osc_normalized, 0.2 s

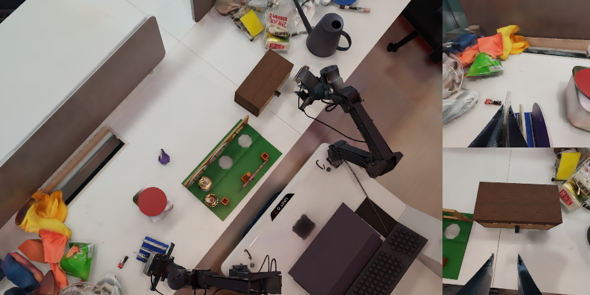R 281 -351 222, 64 7 -76, 11 -99 0, 28. L 311 483 140, 91 30 -30, 30 -95 -5, 4. Camera 152 249 1498, 16 -18 -97, -76 -65 0

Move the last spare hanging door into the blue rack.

[0.000, 0.000, 0.000, 0.000, 0.000, 0.000, 0.35, 0.000, -0.003, 0.057, -0.017, -0.016, -0.002, 1.00]
